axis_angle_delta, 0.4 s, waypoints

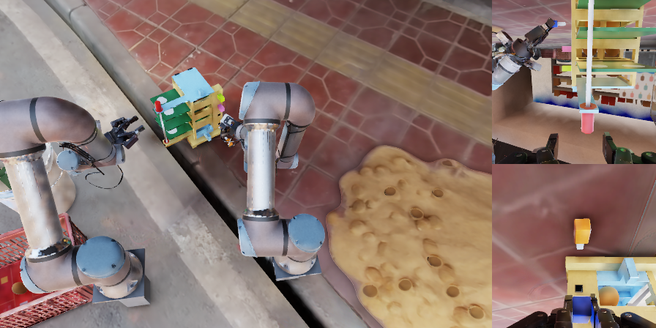R 657 -136 243, 69 33 -65, -43 90 0, 21. L 569 232 427, 43 -87 25, 90 45 0, 52. Camera -335 -2 1546, 51 -13 -85, -14 -99 6

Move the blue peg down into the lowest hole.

right position: 0.9 0.5 -5.3; rotation: 0.30 0.61 0.73 0.1; gripper: 0.0
left position: 0.0 0.0 0.0; gripper: 5.2
